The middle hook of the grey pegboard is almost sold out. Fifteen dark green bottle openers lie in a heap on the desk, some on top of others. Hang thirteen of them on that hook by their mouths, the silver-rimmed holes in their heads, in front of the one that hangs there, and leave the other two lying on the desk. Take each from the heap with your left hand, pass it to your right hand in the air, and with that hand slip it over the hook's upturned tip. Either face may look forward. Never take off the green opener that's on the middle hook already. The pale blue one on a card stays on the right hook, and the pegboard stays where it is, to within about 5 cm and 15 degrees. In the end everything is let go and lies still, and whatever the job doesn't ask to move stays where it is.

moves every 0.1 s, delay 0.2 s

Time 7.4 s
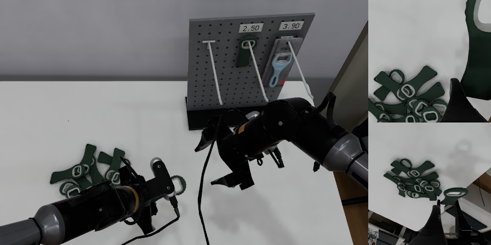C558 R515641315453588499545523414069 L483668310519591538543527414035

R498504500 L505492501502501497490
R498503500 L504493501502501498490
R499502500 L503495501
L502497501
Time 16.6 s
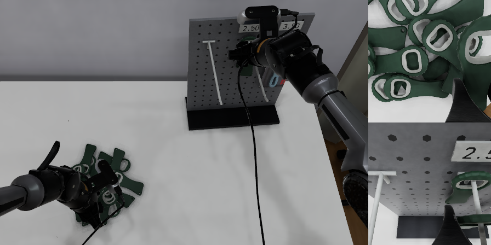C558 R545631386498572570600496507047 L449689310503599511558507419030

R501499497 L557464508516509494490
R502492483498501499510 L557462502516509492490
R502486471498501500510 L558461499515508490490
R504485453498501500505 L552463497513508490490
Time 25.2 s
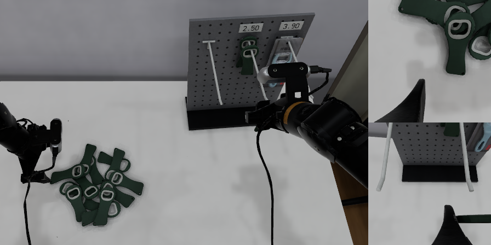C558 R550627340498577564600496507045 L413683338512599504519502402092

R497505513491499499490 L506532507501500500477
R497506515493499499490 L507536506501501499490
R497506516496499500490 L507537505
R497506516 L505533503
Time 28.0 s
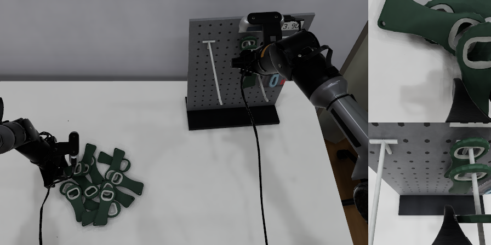C558 R545630377499579561600496507045 L420699339512599503520500402030

R500501513500500500514 L553471496507492507490
R500497501499501500519 L554474493509492505490
R501493493499501500511 L553474493511492504490
R502488480499501500505 L552473490512493501490
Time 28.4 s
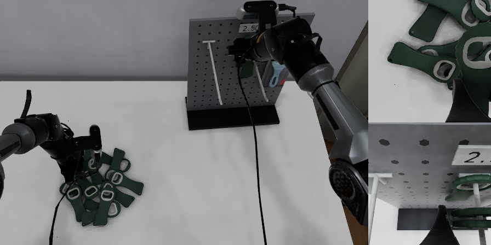C558 R545631386498578562600496507060 L436688337504600507524506403030

R502482469500501500500 L551473488513493499490
R503482457502501500500 L550473485514493497490
R503485450504501501500 L550473482514494495490
R503490442504501501500 L549473479513495492490
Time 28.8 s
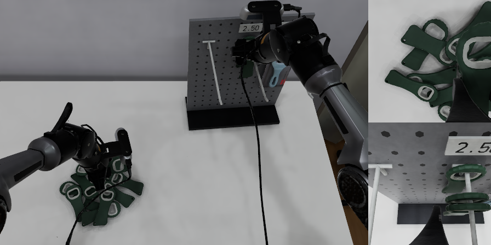C558 R546628380499579561600496507068 L454681332501598518530517406030

R505493436504501501500 L549473476513495490490
R504496430502502503500 L547474473512495487490
R503498427501503504500 L547474470511496485490
R490509432493511515500 L540476471508497485490
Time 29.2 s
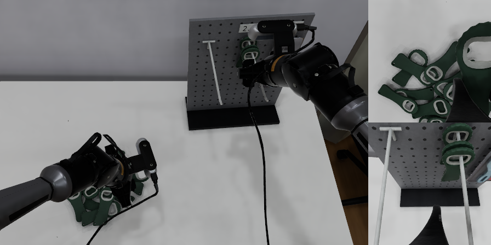C558 R548624361499577564600497506068 L471674322507595530535526410030

R479518438486519525500 L534478473507498486490
R463528445474528535500 L522483483505499490490
R453534447465534541500 L514488491504500493490
R447532446459538540500 L507491499503500496490
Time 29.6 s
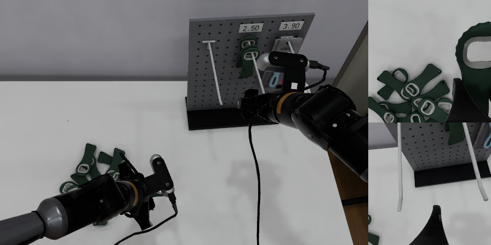C558 R545625342494578562599510497068 L482669313517592536540527412030

R444531444456539537500 L504492502503500497490
R445524443455538530500 L503492503503500497490
R446519443455536526500 L503492504502500497490
R453518455464526518500 L503493504502500497490
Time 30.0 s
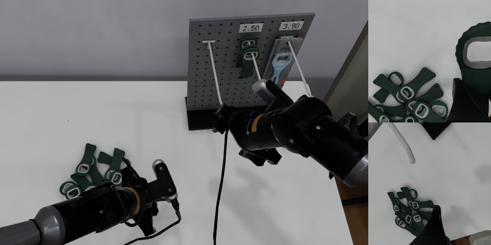C558 R527634326474591534576540449068 L484668310520590538541527413030

R460519467473518511500 L503492504503500498490
R475517481485508504500 L503493504502500498490
R486513492494502500500 L502495503
R494507497 L502497502
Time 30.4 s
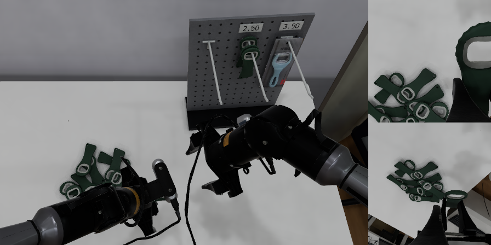C558 R510640311459591506543525414068 L485667310521590538541528413030

R497503497 L502497502
R499502496 L501498502
R499502496 L501498502
R499502496
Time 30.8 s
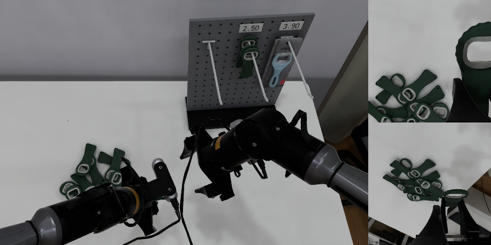C558 R507642311459591504542523413068 L485666310522589539541528413030

R500502496
R500501497
R501501498
R501501498
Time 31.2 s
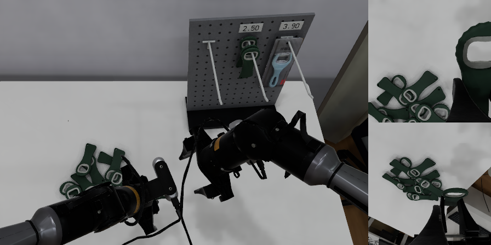C558 R507642310458591504543523413068 L485666310522589539541528413030

R501501499
hold
hold
hold
hold
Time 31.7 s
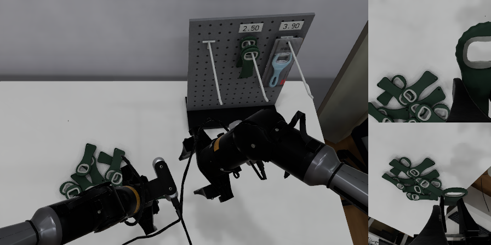C558 R507642310459591504543523413068 L485666310522589539541528413030

hold
hold
R491508500499499503491
R483516501498497506491
R473529502497497510495
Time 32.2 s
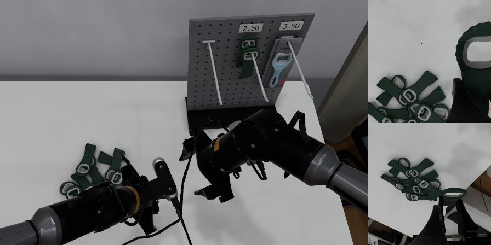C558 R507642310459591503543522413066 L485666310522589539541528413030

R466540501496497512500
R469542501496498510500
R473539501497499507500
R481528500498499503500
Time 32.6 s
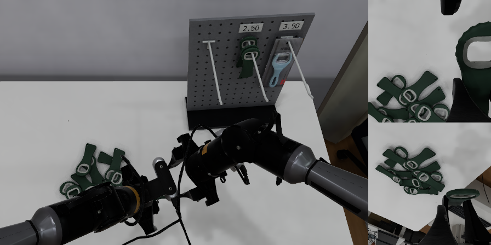C558 R499652310451587497544522413059 L485666310522589539541528413030

R487519498
R494510498
R497503499
hold
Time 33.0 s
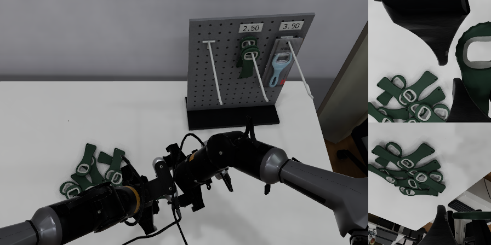C558 R493661310448585494544520412059 L485666310522589539541528413030

hold
R499501500501500500474
R500501500501500500474
R501501500500500500487 L497499497500500500540
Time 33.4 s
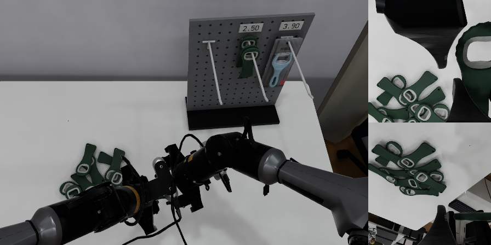C558 R492662310448585494544521413052 L485666310522589539541528413030

R502500500500500500488 L494498495500500500540
R512493502500499500488 L483495498497496502540
R521487505500499500488 L471496500495492504540
R537478511508493496490 L461499519489482505526
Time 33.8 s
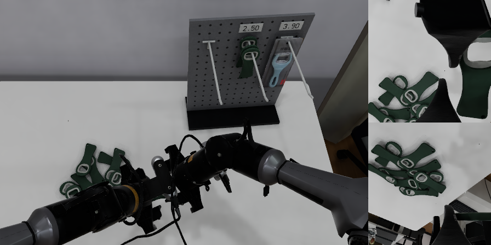C558 R493662309448585494544521413045 L485664311523589540541528414066

R549473517516487492490 L459500537486473505511
R560471525530475484490 L456505551483468504500
R566472531540467478490 L452513554480467503500
R569469533545463472490 L446518552479467500500
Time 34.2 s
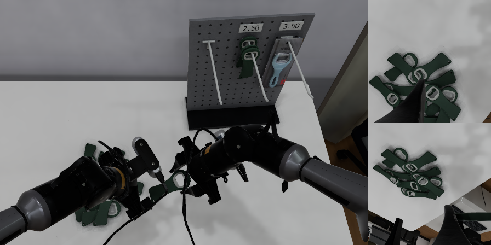C558 R503656313452588499553528420045 L473662319512593535559522422099

R569465535545463469490 L444519548479468498500
R568458535543466466490 L440521542480470495500
R567453534542468464490 L438522537480471494500
R563451531537473464490 L437525531482474492500
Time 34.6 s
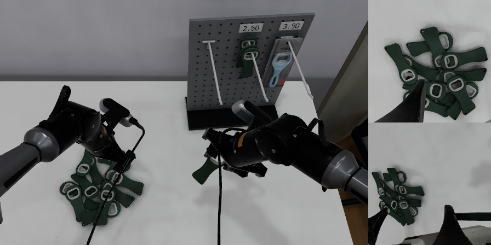C558 R525647323473592527587536465045 L455667338502598518585507448099

R559450529534477464490 L439526526484476491500
R544460528524486473490 L453531519489483492500
R531470528515494482490 L468534514493488494500
R516482522507500492490 L486528507496495497500
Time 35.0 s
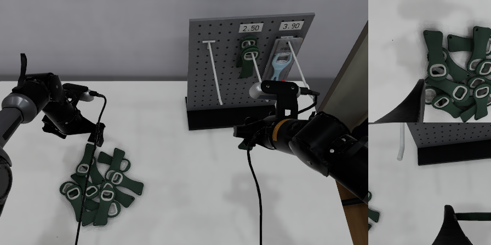C558 R542634332490583555599510502045 L436673350507600504596495474099

R507488517503502498490 L498521503497499499500
R504493510 L502512502
R504495507 L502507501
R503495504 L502505500
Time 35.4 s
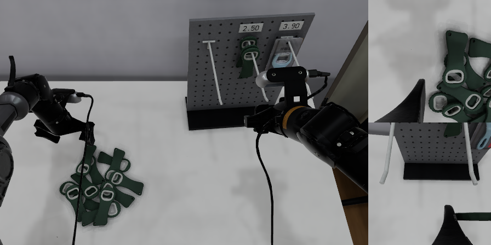C558 R549628339498577564600496508045 L427682353511599498598489485099

R503495504 L502504499
R503495503 L502504499
R503495503 L502505499
R503496503 L502504499
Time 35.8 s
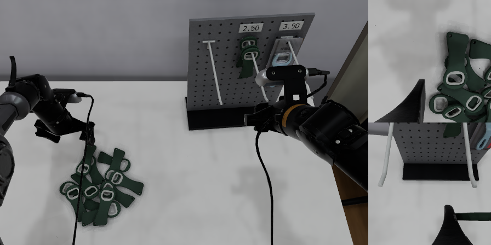C558 R549628339498577563600496508045 L427682353511599498598489485099

R502497502 L502503499
R501499501 L501502499
hold
hold
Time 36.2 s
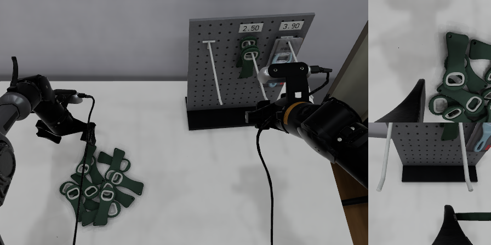C558 R549627340499577564600496507045 L428683353511599498598489485099

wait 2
R500502502496500500490 L501507500500500500460
R500503504492500499490 L501513501501500500460
R499504509489499499490 L503524501501500500463
R497505511486499499490 L505533500500500500482
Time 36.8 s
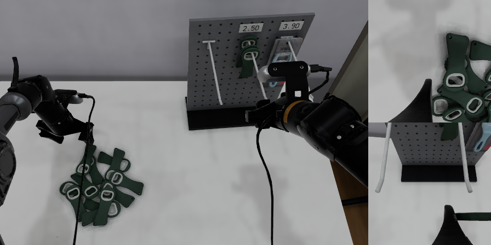C558 R550627341499578563600495507045 L428684354511599499598489485076

R497505514490499500490 L506537499500500500494
R497505515495500501490 L506538498
R497505514 L505533497
R497504514 L504528498499500500500
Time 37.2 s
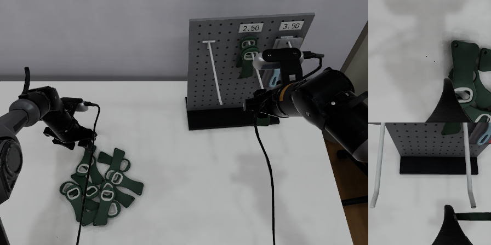C558 R549628344500585553600495508045 L429693354511599499598489484049

R497503514502500501490 L503521498
R496502514 L503515498
R496501511 L502509498
R498499508 L501505497
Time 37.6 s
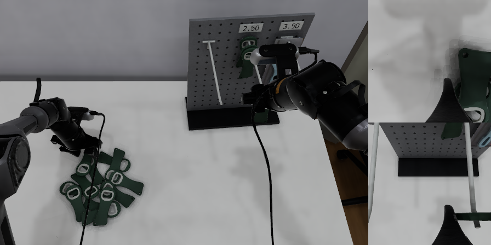C558 R549630349501586552600494507045 L430704353510599498598489484049

R499498505 L501503497
R498498503 L501502497
R498498502 L501501498
R498498502 L501501498
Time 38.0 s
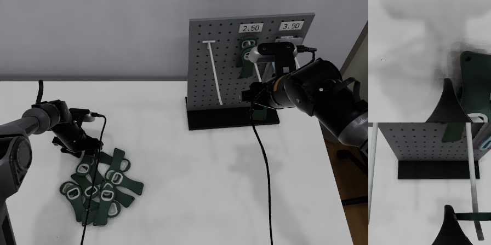C558 R549631351501585552600495507045 L430705353510599499598490484049

R498498502 L501501497
L501501498
hold
hold
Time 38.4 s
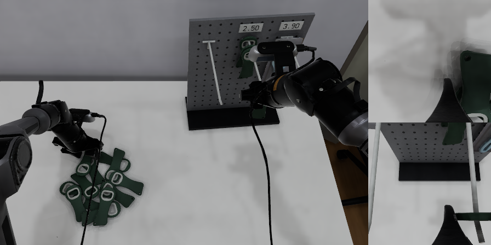C558 R549631352500585553600495507045 L430705353510599499598489484049

hold
R498500511 L500500499499499500468
R497499523501499500490 L500500499499500500468
R496500541502499500490 L499494498499500500481
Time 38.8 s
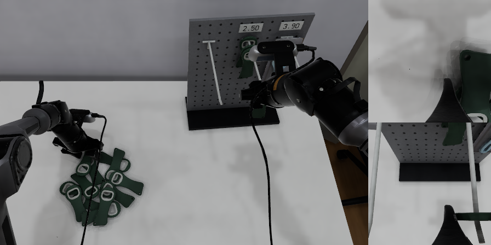C558 R548630352500584554600495507045 L430705353511599498598489484042

R495501553 L499488498499500500487
R496502556501500500490 L504476498499495500487
R497503552501500499490 L508463498499491500487
R498503538 L525461500501480498490
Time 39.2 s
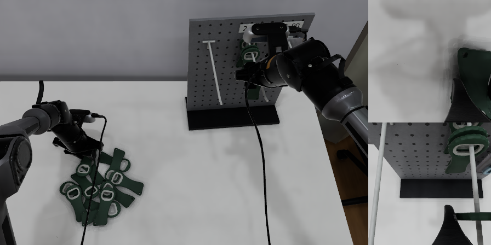C558 R546630368499583556600496508045 L431705352511599497598489485031

R498503528500500500490 L540465501502472497490
R499501513499501500514 L553476497502465495490
R500500504499501500514 L560483494501461493490
R501494490499501500520 L560487491501459492490
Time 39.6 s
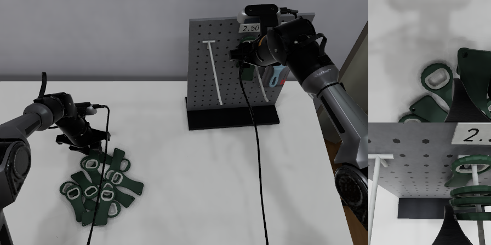C558 R545631381499582558600496508045 L437695352512599499599488501031

R502488480499501500511 L559487489500459491490
R503484467501501500505 L557485485499459490490
R504482458503501500500 L555485482498458489490
R503487449505501501500 L554485479497458488490
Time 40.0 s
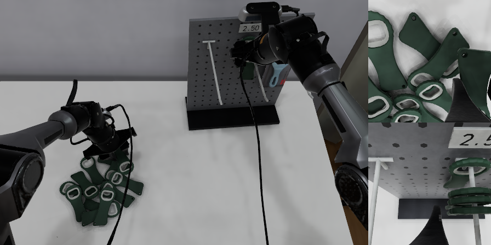C558 R546629380499582558600496507068 L460692346518598505587482547031

R503491444506501501500 L553485476496458487490
R505495436506501501500 L550484473494458486490
R506496430506502502500 L548484471493457485490
R499508432500508511500 L543485470493460485490
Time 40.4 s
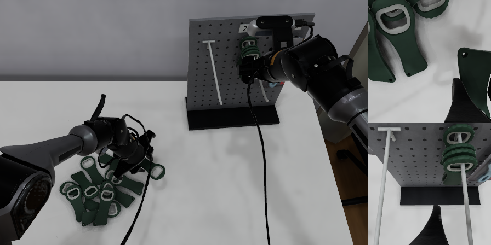C558 R548625363499579562600496506068 L479689336525596510555478581031

R491520437493515521500 L539486469492463486490
R479537449482526534500 L528488477494473489490
R471548456473535542500 L519490484496482492490
R468551460468541544500 L508492494499492496490
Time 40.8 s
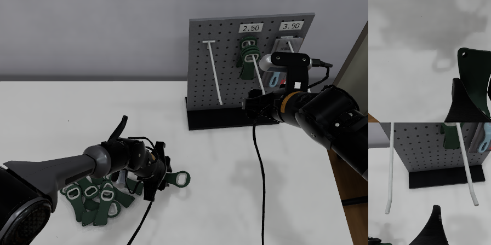C558 R547626344496578563600506499068 L492686326532594513518480596031

R467550461465544543500 L503493500501497498490
R470548463463546539500 L500494503
R472545463462547536500 L500494503
R474541464461548531500 L500494503
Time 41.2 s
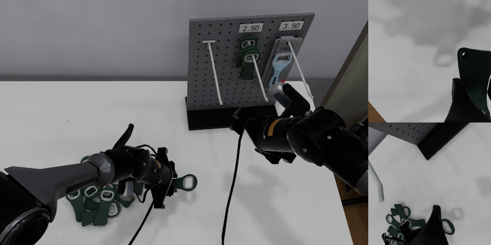C558 R536641329477589540571543445068 L497685321535593514503484599031

R475538466461548528500 L500494503
R477535475469538520500 L500494503
R478533483476527513500 L500495502
R484526490486513506500 L500497501
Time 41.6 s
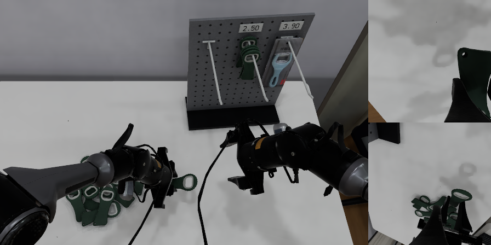C558 R527651321460589521516529406068 L497685321535592514503483599031

R490520493493504501500
R495513493496500499500
R498510493497500499500
R500507493497500499500
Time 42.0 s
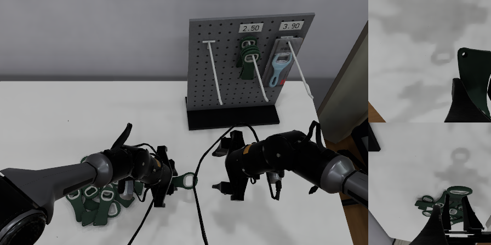C558 R521658320456588516499517401068 L497684322536592515502483598031

R501506493
R501507492497500499500
R501507492497500499500
R500506493
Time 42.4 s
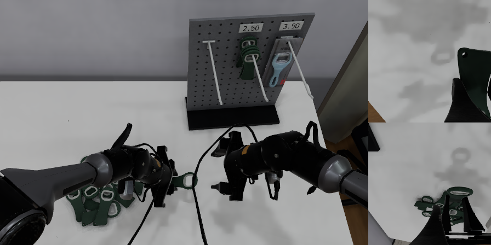C558 R521658320456588516499517401068 L497684322536592515502483598031

R500504495
R500502497
R501501498
hold
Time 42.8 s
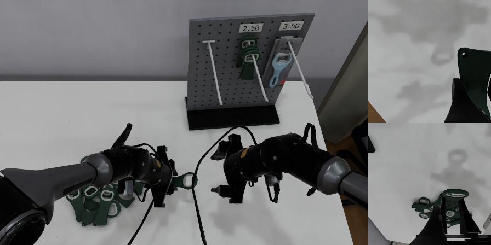C558 R521659318457589514499516401068 L497684322536592515502483598031

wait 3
R493508502498500500490
R485515504496501500490
R473527508494501500495
R463532513494501501500
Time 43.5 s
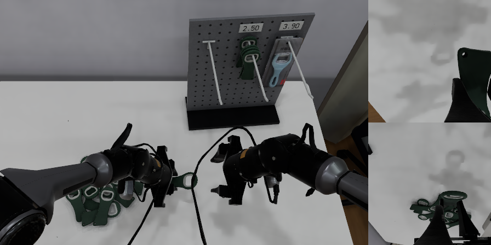C558 R521662318457590512499513401061 L497684322536592515502483598031

R462532515496501501500
R465530514498501501500
R474520511
R482512509
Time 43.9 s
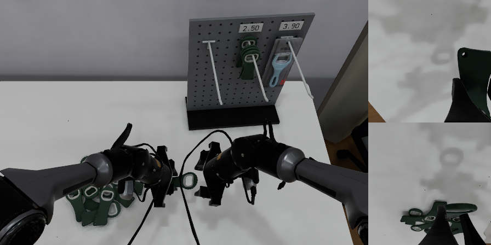C558 R511674319459591504499504400059 L497684322536592515502483598031

R489504508
R493499507
R495496507
R495495506
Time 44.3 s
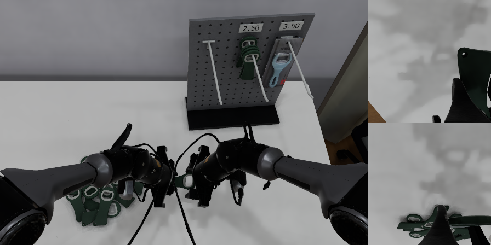C558 R506680320459591502499502400059 L497684322536592515502483598031

R495495506502500502474
R495495506502500502474
R496497503501500501487 L500500502
R497497503501500501488 L500500502
